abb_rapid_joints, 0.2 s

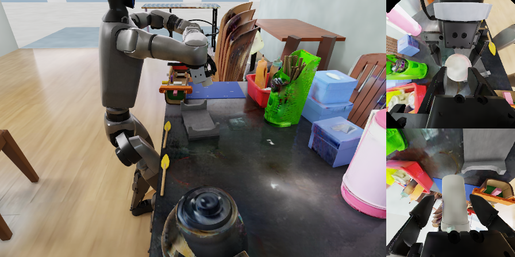R joints -82 -63 60 -32 -88 -65 28, 282 -55 179, 52 29 -80, -81 47 -36, 67. L joints -98 51 -91 7 -46 -5 -50, 277 -31 213, -10 -73 -68, -82 44 -35, 34. Camera -124 -886 519, 33 78 -54, 92 -39 0
T_ROB_R: MoveAbsJ [-82.0,-63.4,60.3,-32.1,-88.3,-64.5,28.0], vmax, fine, tool0;
T_ROB_R: g_MoveTo 66.7;
T_ROB_L: MoveAbsJ [-98.2,50.8,-90.6,7.4,-46.1,-5.2,-49.5], vmax, fine, tool0;
T_ROB_L: g_MoveTo 33.7;

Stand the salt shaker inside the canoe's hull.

T_ROB_R: MoveAbsJ [-83.6,-64.8,58.6,-33.9,-86.4,-64.7,28.1], vmax, fine, tool0;
T_ROB_R: g_MoveTo 67.3;
T_ROB_L: MoveAbsJ [-98.2,50.7,-90.4,7.6,-46.2,-5.7,-49.7], vmax, fine, tool0;
T_ROB_L: g_MoveTo 0.0;
